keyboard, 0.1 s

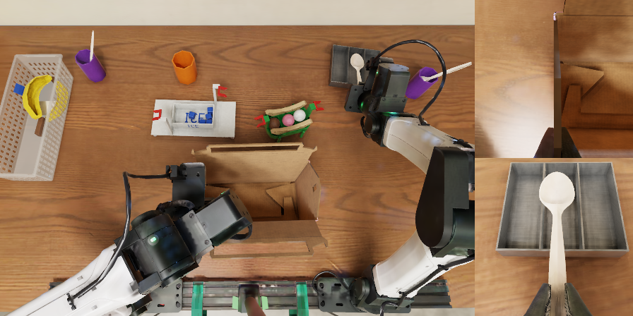R 326 710 435, 10 66 74, 99 1 -13, 10. L -79 604 112, -4 86 50, 100 1 6, 3. Camera 788, 1 94 33, 100 -1 0

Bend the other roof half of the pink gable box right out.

R> x10 L> x3
